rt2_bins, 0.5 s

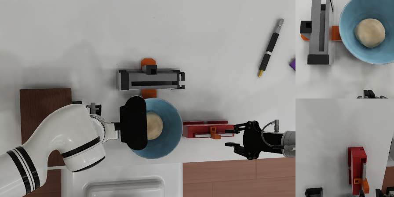R 205 -176 113, -1 50 -87, -100 -2 0, 25. L 241 147 67, 1 -15 -99, -100 -5 0, 2. Camera 303 205 854, 0 -22 -98, 1 -98 22

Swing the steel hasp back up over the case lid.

0 128 128 128 128 128 128 142 126 139 117 129 128 128 255
